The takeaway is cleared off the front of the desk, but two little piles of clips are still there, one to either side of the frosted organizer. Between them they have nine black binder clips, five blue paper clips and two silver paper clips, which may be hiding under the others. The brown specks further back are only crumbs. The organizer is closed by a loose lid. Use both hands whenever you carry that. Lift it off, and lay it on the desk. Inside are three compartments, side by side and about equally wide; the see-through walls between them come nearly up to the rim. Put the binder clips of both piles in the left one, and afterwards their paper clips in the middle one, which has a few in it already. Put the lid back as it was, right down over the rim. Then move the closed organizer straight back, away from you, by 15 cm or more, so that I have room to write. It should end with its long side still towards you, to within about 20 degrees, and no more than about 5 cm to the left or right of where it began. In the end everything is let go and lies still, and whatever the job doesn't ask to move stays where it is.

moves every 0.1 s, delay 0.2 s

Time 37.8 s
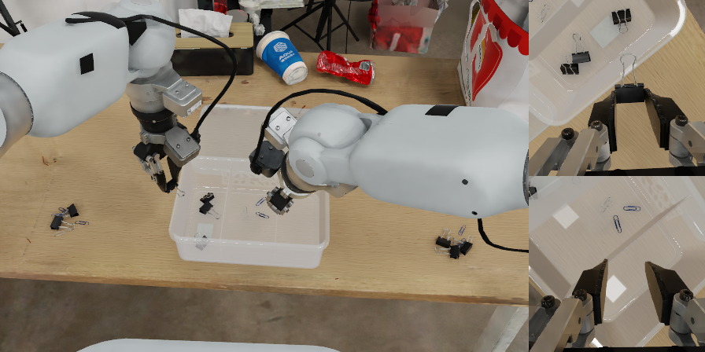C549 R513686400488591540567477571034e582575316 L465686407500600501435501424023e429582330

R539499502496501498500 L521522497500503500490
R538500502496501498500 L517526496500503500490
R539501502496502498500e501489492 L510529496e499520508
R537501500495501499500e496487492 L503532498e494524508
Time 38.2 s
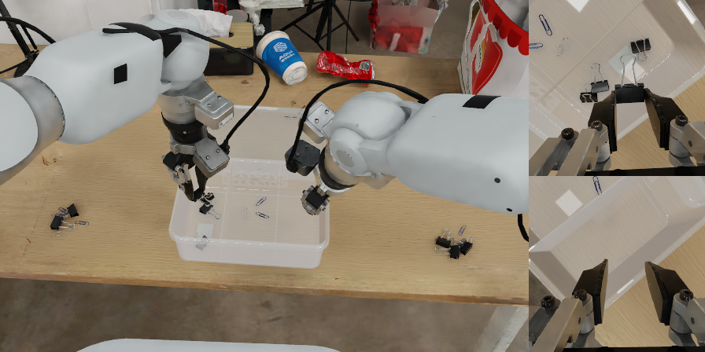C549 R527687399491594534567481572034e585571312 L476690405501600501432501427023e434585331

R539500502496501497500 L502532497
R538503503497502498500 L501526498
R538506501496502498500 L499523500
R538507501496502498500e493494499 L498522500
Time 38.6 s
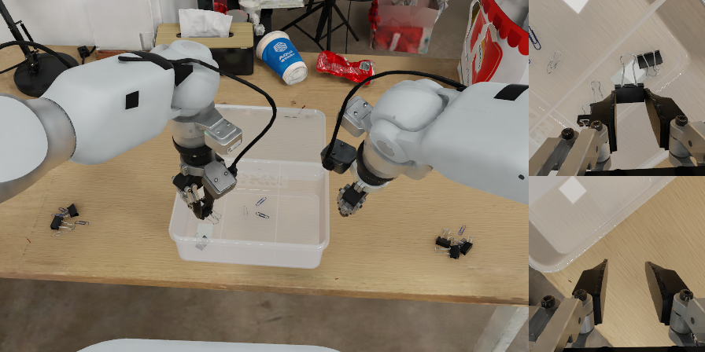C549 R541687398492596527567485573034e586568309 L478702404501600500431501428023e434592334

R536508501496501498500e488492501 L498514499499501501514e496515503
R539508501496501497500 L499505500500501501512e494511502
R538507502496502498500 L502500501500499499510
R536508501495501499500 L501486500
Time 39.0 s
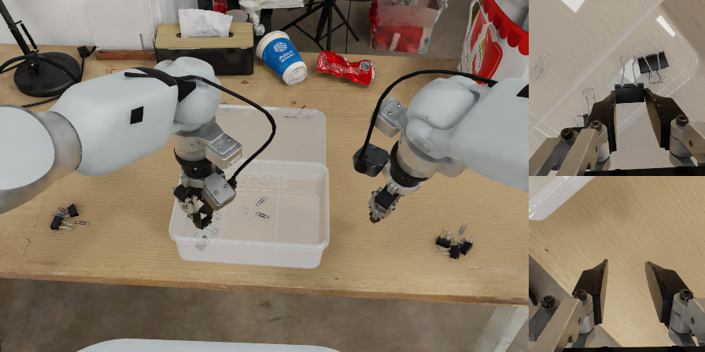C549 R555690396494598521567488573034e585567308 L477708404499600500430500429028e433596335

R538510500495501498500e489501506 L500473499
R537510501496502498500e484499507 L500465502
R539509500496501497500 L496464502501498500500
R540509500496501498500 L492465500500496500500e488487493
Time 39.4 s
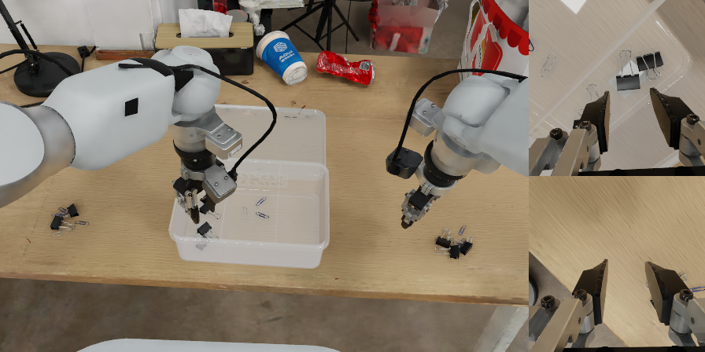C549 R568693395495599514568493573034e585568310 L477701404500600500431500428034e432594334

R537509500496501498500 L491466501500495500500e488488493
R535509501496501498500e494510510 L482479502501494499500
R534508501496501498500e494511511 L470489502501493499500
R536508500496501497500 L463496500500492500500
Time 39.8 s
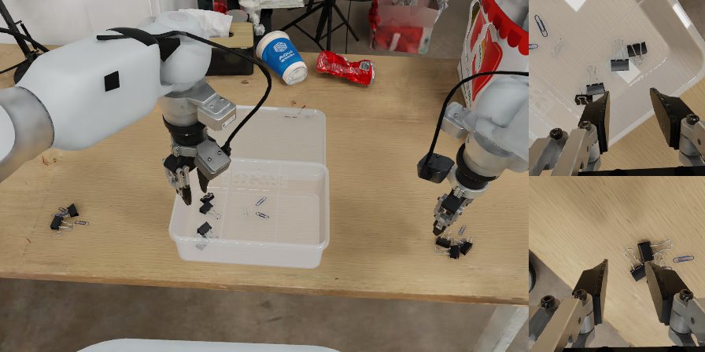C549 R582697394497600508568496573034e584571312 L474689405500600500435500424034e428589332

R531507501496501498500 L464499500500493501500
R527507501497501499500 L464502500500493500500
R525507501498501499500 L462503500500492500500
R517505500 L462505500500492501500
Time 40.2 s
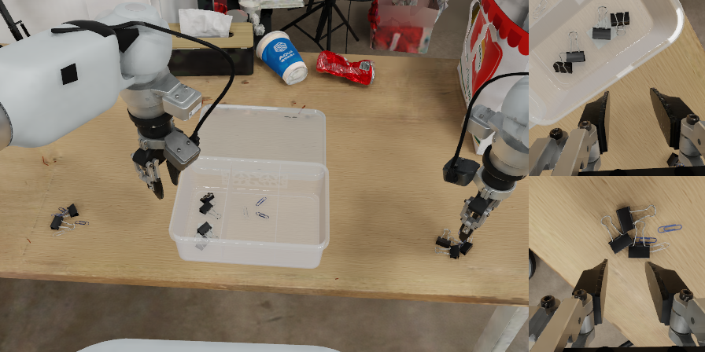C549 R594699393499600501569500572034e584575315 L461687406500600500443501418034e420587330

R507502501 L464507501500493501500
L465509500500493500500
L463511501500492500500
L462512500500492500500e490502496
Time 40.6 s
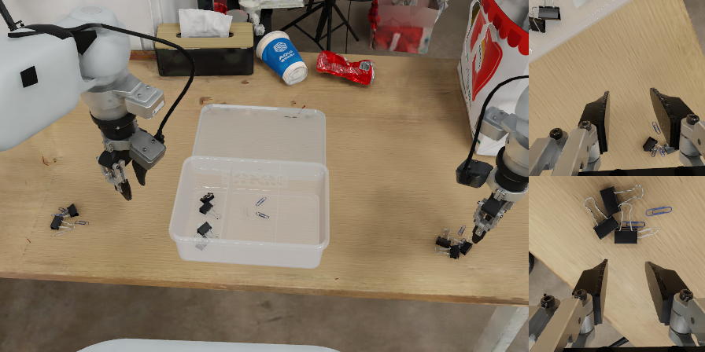C549 R599701393500600500570500572034e585578316 L447689406500600500452501412034e413588327

L463512500500492501500e491502496
L460509501500493501500
L462509502500492500500
L462512500499492500500
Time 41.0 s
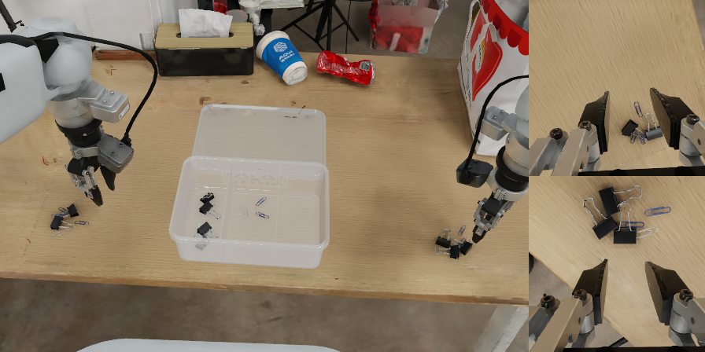C549 R599701393500600500570500572034e585578316 L433693407500600501462501408034e408589326

L464512500499492501500
L466510500500493501500
L471509500500494500500
L477507500500495500500
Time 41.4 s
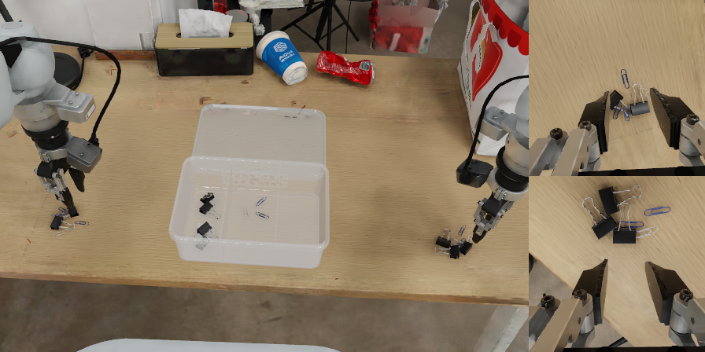C549 R599701393500600500570500572034e585578317 L419696408500600500472500404034e403593325

L482506500500496500500
L485505499
L486505499500498500500
L488504499500498500500e503499502
